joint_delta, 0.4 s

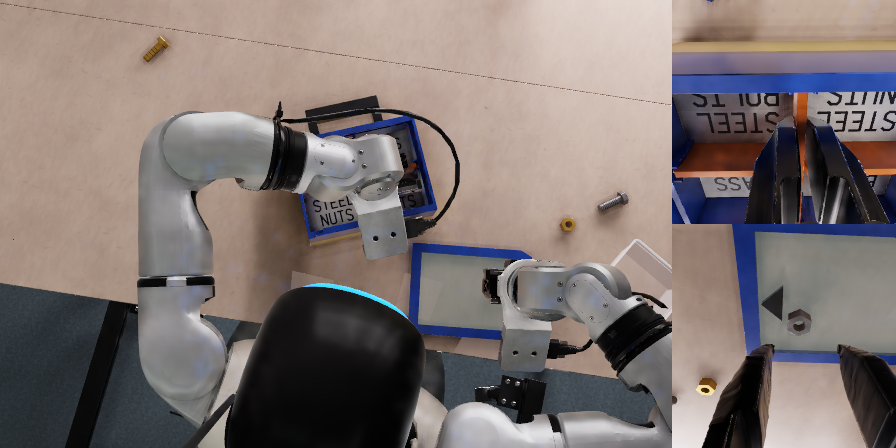R joints -83 -85 87 -28 -38 -46 49, 198 -167 56, 11 3 -99, -27 96 0, 37. L joints -101 39 -100 -9 -11 17 -64, 249 30 61, -1 0 -100, -51 86 1, 5. Camera 56 7 920, 17 6 -98, 30 -95 0

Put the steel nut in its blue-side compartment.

R539529513521440536469501 L506496494495509511511495
